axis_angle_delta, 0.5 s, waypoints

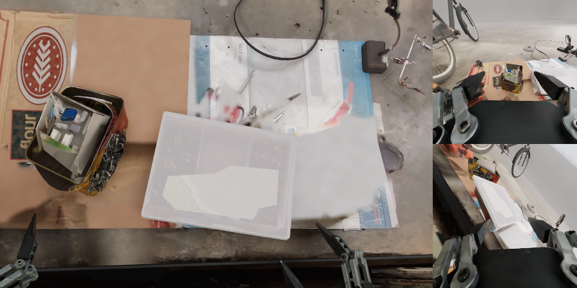R 385 -176 130, 83 44 -35, 55 -53 65, 83. L 413 221 255, 94 -13 -31, -14 -99 -2, 101. Camera 292 2 849, 33 -8 -94, -1 -100 8

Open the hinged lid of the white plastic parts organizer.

right position: -0.2 0.0 -1.4; rotation: -0.60 -0.44 0.67 5.2; gripper: 8.2
